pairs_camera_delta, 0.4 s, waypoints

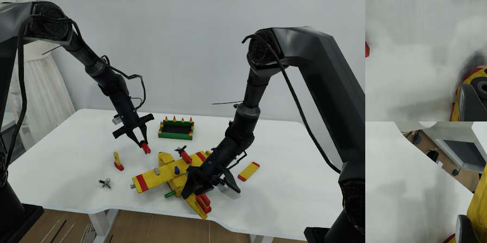R 20 212 548, -62 78 8, -62 -42 -67, 30. L -143 74 678, 33 85 40, 84 -46 28, 21. Camera 511, 0 -85 -52

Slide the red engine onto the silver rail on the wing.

R: position x=+0 y=+0 z=+0 grip=-30 | L: position x=+16 y=+24 z=-31 rotation rx=-0.1 ry=+0.1 rz=-0.5 grip=-21
